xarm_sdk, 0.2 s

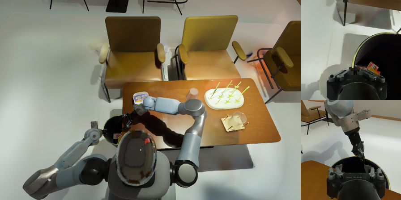R 342 196 622, -42 73 -53, 87 50 0, 67. L 339 333 503, 43 1 -90, 18 -98 8, 4. Camera -80 -41 1778, 50 1 -87, 5 -100 2
right.set_servo_cartesian([341.9, 196.3, 622.3, 179.7, -57.8, 120.1])
right.set_gripper_position(549)
left.set_servo_cartesian([338.7, 332.9, 502.9, 175.0, -25.0, 12.8])
left.set_gripper_position(33)

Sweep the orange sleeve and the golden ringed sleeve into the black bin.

right.set_servo_cartesian([345.3, 190.6, 636.8, 179.4, -57.9, 120.3])
right.set_gripper_position(542)
left.set_servo_cartesian([338.7, 332.6, 503.1, 175.0, -25.1, 12.8])
left.set_gripper_position(0)
